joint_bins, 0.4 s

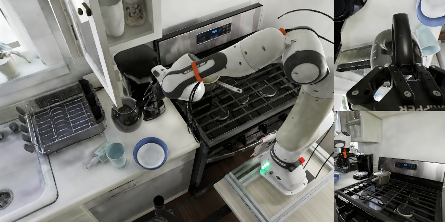R joints 4 11 41 -128 52 170 -74, 485 452 243, 25 59 -76, -92 39 0, 29. Camera -188 714 1180, 51 -30 -81, -50 -86 0

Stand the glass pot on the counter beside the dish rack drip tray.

117 166 146 134 150 158 87 0
